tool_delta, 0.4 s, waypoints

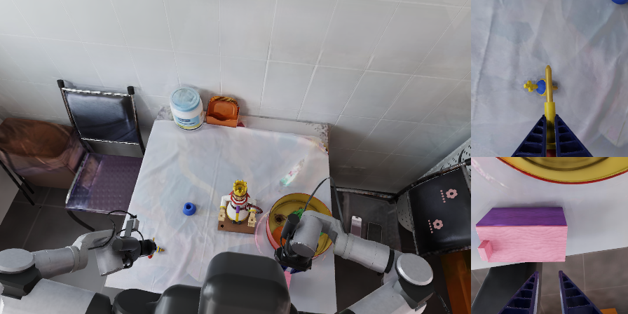R 214 1106 162, -5 99 -16, 96 0 -27, 23. L -299 1172 247, 20 94 27, 96 -25 14, 10. Camera 1264, 2 87 49, 100 -2 0

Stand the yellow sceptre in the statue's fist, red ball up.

R500500500500500500501 L530595481491474456494
